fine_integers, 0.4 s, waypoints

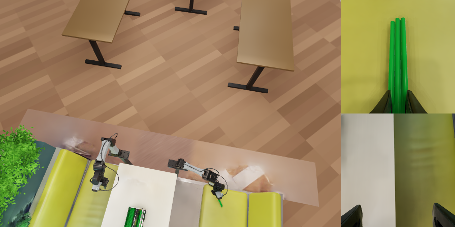R 356 -289 569, 57 0 -82, 0 -100 0, 68. L 201 784 14, 63 39 -67, 54 -84 2, 16. Camera 407 311 2421, -41 -8 -91, -19 98 0
35575,-28904,56859,-29962,46,-9315,6828,20128,78425,1396,-25834,-7647,-11563,1583

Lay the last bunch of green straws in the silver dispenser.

35559,-28885,56885,-29997,4,-9370,6826,21639,75563,12763,-25684,-7528,-11661,1504
